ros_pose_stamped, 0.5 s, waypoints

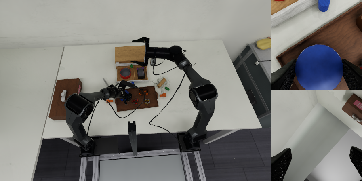R 416 9 341, 27 95 -16, -75 11 -65, 99. L 318 88 28, 37 -20 -91, -49 -87 -1, 76. Camera -171 18 954, 49 -1 -87, -5 -100 -1
right_pose: {position: {x: 0.4160, y: 0.0086, z: 0.3409}, orientation: {x: -0.642, y: 0.407, z: 0.185, w: 0.623}}
right_gripper: {position: 0.0989}
left_pose: {position: {x: 0.3180, y: 0.0882, z: 0.0282}, orientation: {x: 0.946, y: -0.246, z: 0.207, w: 0.050}}
left_gripper: {position: 0.0761}

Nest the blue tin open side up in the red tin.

right_pose: {position: {x: 0.4161, y: 0.0088, z: 0.3409}, orientation: {x: -0.642, y: 0.408, z: 0.185, w: 0.622}}
right_gripper: {position: 0.0995}
left_pose: {position: {x: 0.3733, y: 0.1009, z: 0.2062}, orientation: {x: 0.897, y: -0.130, z: 0.314, w: 0.283}}
left_gripper: {position: 0.0651}
